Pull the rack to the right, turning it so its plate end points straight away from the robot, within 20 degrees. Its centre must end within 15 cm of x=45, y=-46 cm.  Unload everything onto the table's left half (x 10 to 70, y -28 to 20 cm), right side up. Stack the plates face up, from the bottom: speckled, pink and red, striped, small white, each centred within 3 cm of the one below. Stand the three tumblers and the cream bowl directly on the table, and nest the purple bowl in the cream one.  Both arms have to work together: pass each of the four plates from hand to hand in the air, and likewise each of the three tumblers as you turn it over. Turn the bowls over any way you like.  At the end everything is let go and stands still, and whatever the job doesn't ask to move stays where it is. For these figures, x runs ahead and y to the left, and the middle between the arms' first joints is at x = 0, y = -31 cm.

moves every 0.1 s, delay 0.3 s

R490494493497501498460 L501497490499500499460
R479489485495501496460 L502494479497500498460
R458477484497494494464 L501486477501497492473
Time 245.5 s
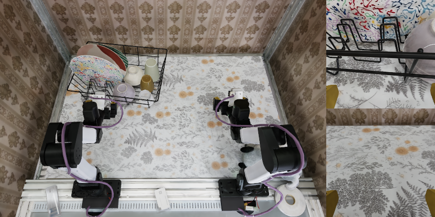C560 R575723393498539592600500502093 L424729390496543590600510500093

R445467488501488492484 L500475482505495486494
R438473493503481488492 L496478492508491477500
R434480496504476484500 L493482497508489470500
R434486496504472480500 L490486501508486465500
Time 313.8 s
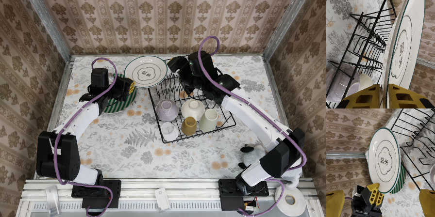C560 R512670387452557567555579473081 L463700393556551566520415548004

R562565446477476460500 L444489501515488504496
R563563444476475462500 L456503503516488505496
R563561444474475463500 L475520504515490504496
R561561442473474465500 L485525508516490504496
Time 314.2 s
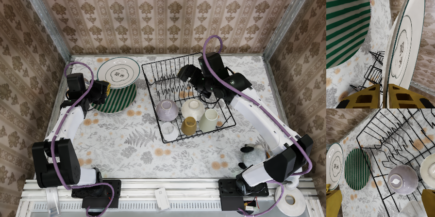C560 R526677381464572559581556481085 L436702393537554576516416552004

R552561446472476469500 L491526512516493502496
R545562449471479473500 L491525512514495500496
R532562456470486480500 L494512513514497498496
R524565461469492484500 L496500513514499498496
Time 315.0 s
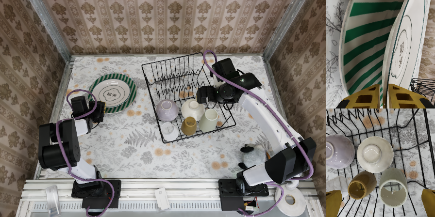C560 R547694372485592537599512511085 L426735388522560577514420559004

R515533465478503493500 L499479508511500497496
R515532465478503493500 L500479508511500497496
R515531465479503493500 L500479508511500497496
R515531465479503493500 L500479508511500497496
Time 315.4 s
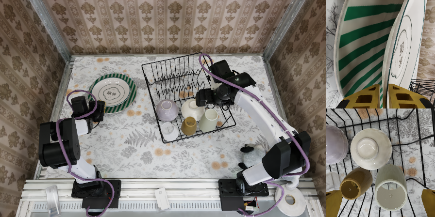C560 R548699372487594532599510513085 L426735388522559578514419557004

R515529466480503494500 L500480508510500497496
R513520471484503495500 L500481508509500497496
R510511477488503497500 L501482508508501498496
R506505482491502498500 L501485506507501499496
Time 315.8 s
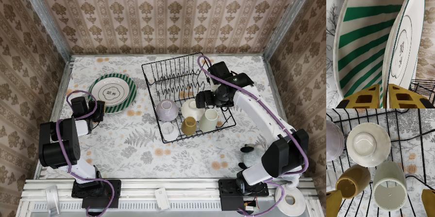C560 R548702371488595529599508512085 L426735389522558579514418556004

R504503486493501498500 L501489504505501500496
R503502490495501499500 L500493502
R502501495 L500496501
L499497500
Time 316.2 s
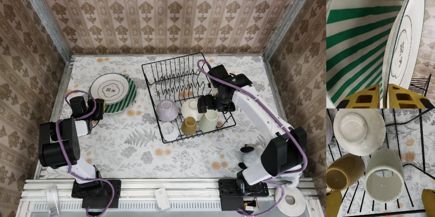C560 R551706366492598519599506510085 L425732390523553582511415551004

L499498499
hold
R499499502
R499499502
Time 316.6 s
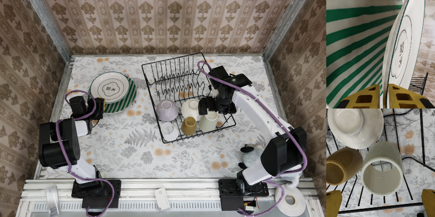C560 R552707363493599515600505508085 L426730391524550583512414549004

R499499502
R499499502
R499499502
R499499502
R499499502
R499499501
R499504504499500499500 L499504503502500502496
R499510506497500498500 L498506506505501503496
R499519507494500497500 L498515507505501504496
R499522507493500497500 L498525507504501503496
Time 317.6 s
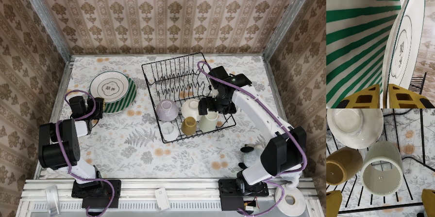C560 R552707363494599514600505508085 L426730391524550583512413548004

R499522506493500497500 L499530503501501502496
R499521505493500497500 L499528501499501501496
R499514504496499498500 L499518501
R499508504498499499500 L499510503501500501496
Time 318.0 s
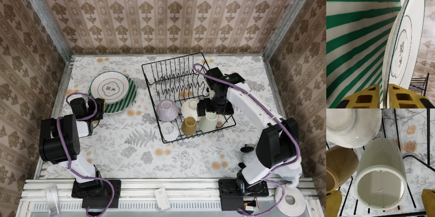C560 R552714364498600505600502508085 L425734391523548585514412546004

R499501504 L500506502501500501518
R499499504 L500506500500500501518
R499499505502500500460 L499507492499499501514
R499499504502500500460 L498510482496498500500
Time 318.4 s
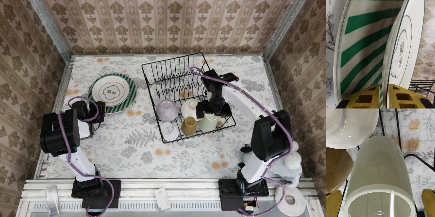C560 R552720364500600498600500508085 L425738391523549584514413547005

R499499504502500500460 L496510469493497499500
R499499504501500500460 L494506461492496499500
R500493502503500500460 L496495462489496498523
R501488499504500501460 L501492463484497496523
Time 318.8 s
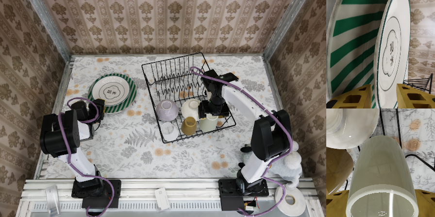C560 R552720364500600498600500508065 L424735390522545587515411542021

R503472494508500502490 L509482469483501494512
R504456490513500503490 L514476474483504493500
R506436485519500505490 L525476474487511491500
R507425480522500506490 L535478471492517489500
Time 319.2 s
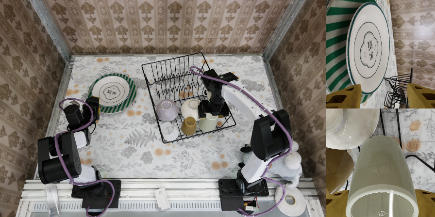C560 R551719364500600498600500508065 L422720384518537591516407534043

R505425479521500508490 L546493461492522487500
R502431479520500509490 L552498458493525486500
R491447481516501516490 L555500457493526486500
R482460483512501523490 L556504456491527485500
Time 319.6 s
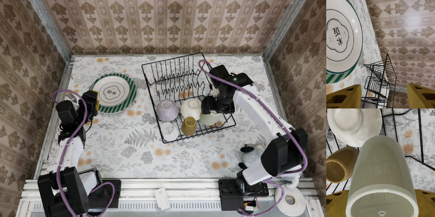C560 R552702363492598518599507508065 L429700378529528591517404524043

R472473484508500531490 L556505457490528486500
R465481487506500538490 L554504458490528486500
R462486489505499541490 L553502460490527487500
R460484491505498543490 L552500462490527488500
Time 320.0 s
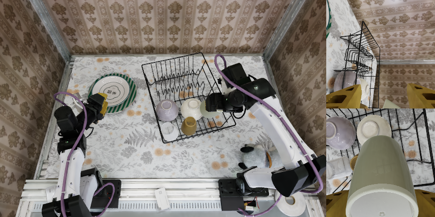C560 R550686358478592534598520509065 L444687367553514583515401507043

R458478492506496545490 L551495464491527489500
R458474492506494546490 L549492466492526490500
R459471492507491545490 L547491469491524491500
R459469491507488545490 L546490473491522491500
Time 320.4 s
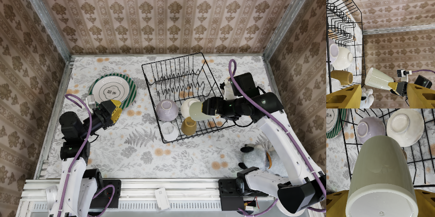C560 R543686353450580534586551505065 L461679354577504564508400496043

R460468489508485543490 L543494484490517494500
R461467487508483542490 L540497494489512496500
R464466485508482539490 L531504507487504499500
R466466482508481537490 L524509516487499501500
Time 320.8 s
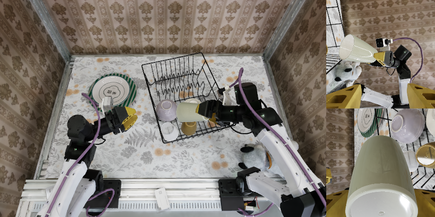C560 R533686350423556531560580505065 L477672341593494537497401490043

R469468480507481532490 L514511518488496502500
R472472479505481528490 L508512517488495502500
R479481483501485520490 L504512516489495502500
R485492485497489514490 L504512515489495503500
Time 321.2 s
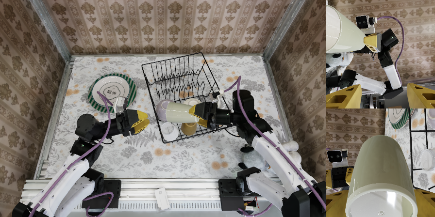C560 R524685348407528521530595505065 L487669336597491524493401492043

R492491487500493509490 L504513514489496503500
R495490488503494507490 L504514514488496503500
R497489490505495505490 L504514514488496503500
R497492490505495504490 L504513513489496503500
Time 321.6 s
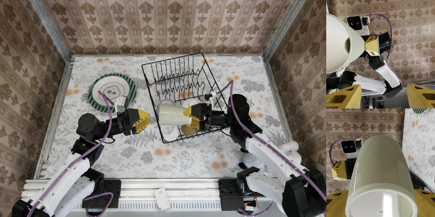C560 R518684346402514511514599501065 L487669337596491525492401492043

R498494490505496503490 L502512509491497503500
R498494490505496503490 L501510505493498503500
R498495491505497503490 L500508502495500502500
R499495494504498502490 L501505500497500501500
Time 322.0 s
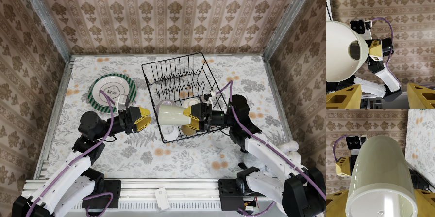C560 R517683345401511509511599500065 L488670340596493528493400497043

R500494496504499502490 L501502499
R501494498503500501490
R501496499
hold
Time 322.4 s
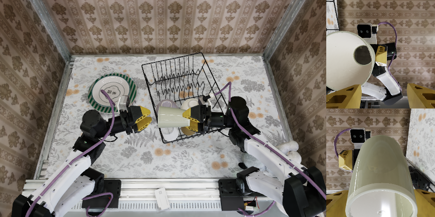C560 R517683343401509507509600502065 L488672341595496530495400502043

R500502501
R500502501
R500502501
R500502501
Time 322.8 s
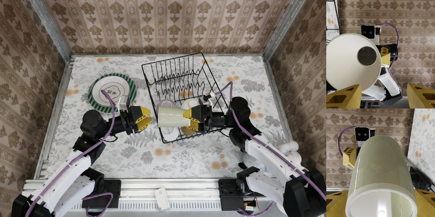C560 R517681343400508507508600505065 L488672341595496530495400503043

R500502501
R500502501
R500502501
R500502501
R500502501
R500502501 L508499508501497499500
R500502501 L515497515502494499500
R500502501 L525498518502494499500
L529495520503494499500
L525489515505496499500
L518485511506497498500
L508483507507497497500
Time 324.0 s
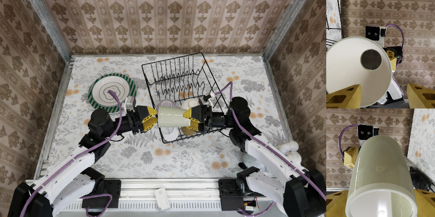C560 R517682343401508507508600504065 L495676343595499530497400507043

L503486505506498498500
L500489504506498499460
L500489503505499499460
L500490503505499499477
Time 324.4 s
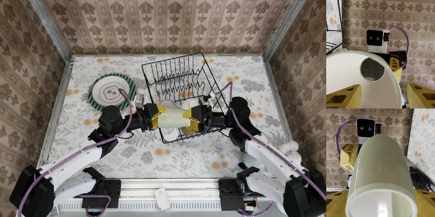C560 R517682343401508506508600504065 L501677345595500531498400508043

R500498501504499501490 L500496502500499499493
R500498501505499501490 L500496502498499499494
R500498501506500501490 L500496502498500499494
R500498501505500500490 L500497502
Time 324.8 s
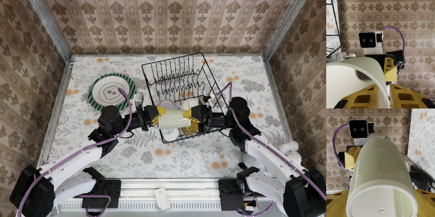C560 R517683343401509507509600499065 L501675346595498532497400501006

R500499501505500500490 L500498501497500499494
R500499500504499500490 L500498501497500499494
R500499500504499500490 L500498501497500499494
R500499500504499500490 L500499501497500499494
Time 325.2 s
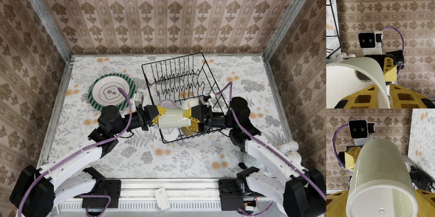C560 R517682343401508507508600500065 L501674346595497532497400499006

R500500499503499500525 L500499501497500499494
R499501498503498500525 L500500500497500499494
R504503495500497499521 L498503498496501500494
R509504492489497499500 L495506496502502503494
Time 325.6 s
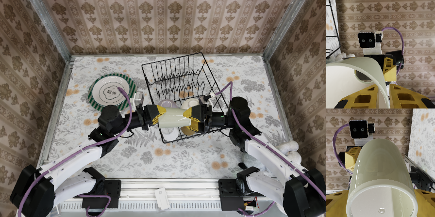C560 R517682343401508507508600501065 L501674346595497532497400499006

R519507492484498498500 L483514497503500507494
R528510493481500496500 L472519498504500510494
R522515496486502490484 L456523501506495517494
R511518496492501485484 L449530500508494524494
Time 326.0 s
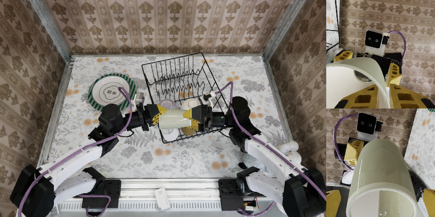C560 R517682343400507505508598516088 L501675346595499532495401511006

R499518498500498480492 L446534501511493531494
R493523500505498476500 L446533502513494536494
R491529501508497472500 L447532502514496539494
R492530500510496470500 L447531502513498542494
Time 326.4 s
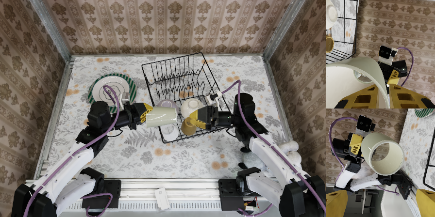C560 R523684345402516508517596523073 L486679351589513544507402517006

R494527502511495469500 L447531503512500544494
R496525501511494469500 L445531506510502546494
R498524500510493469500 L444534508507504547494
R499524499509493469500 L443534508504506548494
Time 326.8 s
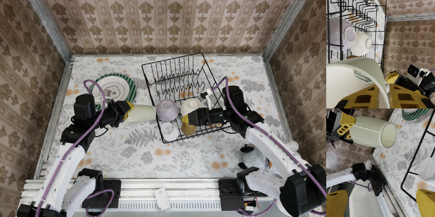C560 R518689347407536506534580549073 L468684356573537557535407515006

R500523499509492469500 L443534508501508548494
R502522499508492469500 L442533508498510548494
R503520499508491469500 L440529509496513547494
R505519499508491469500 L439528510493515546494
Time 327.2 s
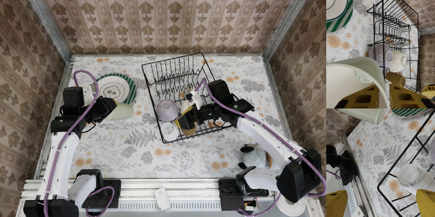C560 R513693349419558505542552574073 L450690362550561562566427518006

R506518498508490469500 L438528510489517544494
R507518497507490469500 L438528510486519543494
R508517497507490469500 L443528512486520538494
R508517497507490469500 L448529512487520534494
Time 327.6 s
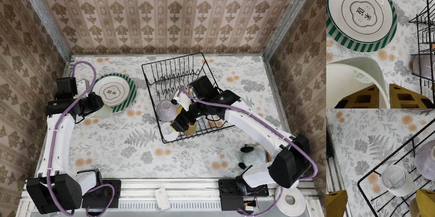C560 R509697351435576506534522591073 L431696368523580556589460521006

R509516497507489470500 L464535508490519525494
R510515498507489470500 L478540505494517518494
R510515498506489471500 L490540501497515511494
R509514498505490472500 L496545496497513507494
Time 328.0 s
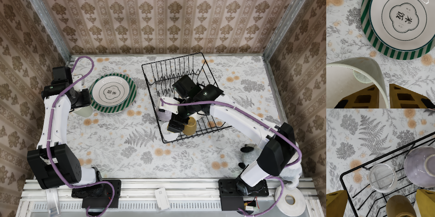C560 R505701352454588509513497599073 L414703374501590543598491517006

R510520495501494476500 L498537493496512505494
R512526494497499479500 L499528493496511505494
R516531492493506481500 L499519495497510505494
R516532492490510484500 L499516494497510504494
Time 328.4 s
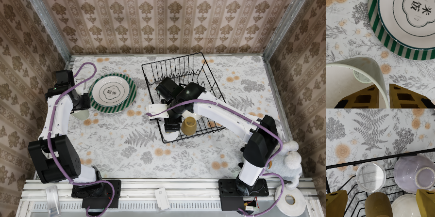C560 R501704354469594513488483598073 L411711375497591540599499512006

R516523492491513487500 L500517492496510504494
R516514491492515490500 L501517492496510503494
R516506491493515492500 L501517491496510503494
R516503491494516493500 L501517491495510503494
